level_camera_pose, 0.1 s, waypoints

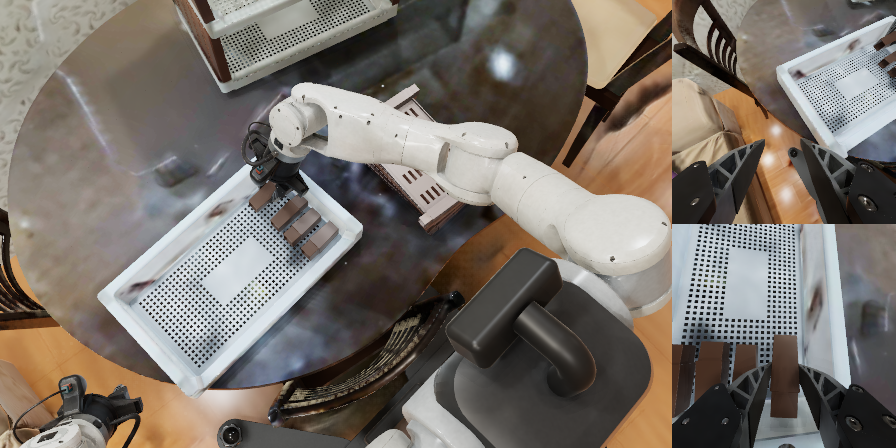R -138 1142 531, -33 93 -17, -71 -13 69, 30. L -380 1034 108, -14 86 48, 96 0 28, 43. Camera 1209, 0 93 37, 100 0 0
R466786383467593483429487569030 L405758277486586548596500528043

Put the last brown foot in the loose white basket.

R466790383468593483429488569000 L405758277486587548596500528044
